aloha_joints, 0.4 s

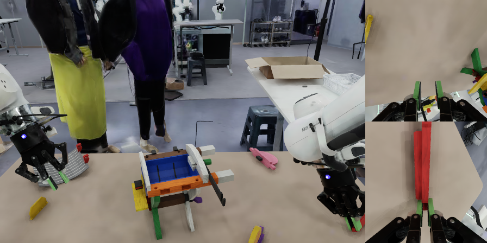R joints 30 9 -25 -127 -16 109 62, 427 -438 23, -38 -35 -85, -63 -58 52, 11. L joints -4 2 7 -123 -28 106 -7, 476 323 115, -21 -47 -86, 46 -82 34, 26. Camera -90 -28 567, 90 3 -44, 3 -100 -2
[-0.062, 0.035, 0.116, -2.139, -0.493, 1.854, -0.126, 0.30, 0.524, 0.164, -0.438, -2.213, -0.272, 1.908, 1.084, 0.12]

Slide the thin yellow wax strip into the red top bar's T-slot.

[-0.075, 0.007, 0.107, -2.167, -0.303, 1.956, 0.001, 0.24, 0.524, 0.164, -0.438, -2.213, -0.272, 1.908, 1.084, 0.00]
